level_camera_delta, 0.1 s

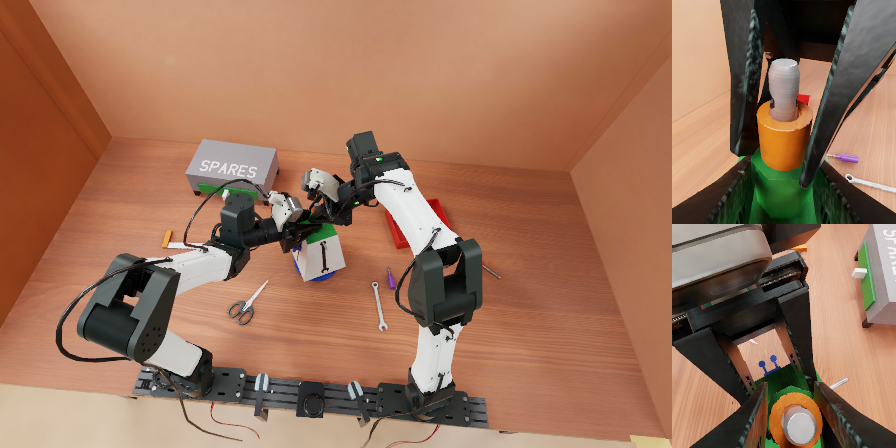R -33 686 483, -73 68 3, 5 1 100, 30. L -33 713 482, 90 19 39, 39 2 -92, 34. Camera 920, 2 83 55, 100 -2 0

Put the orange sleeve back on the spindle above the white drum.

R500501501500500500514 L500502499499501501493
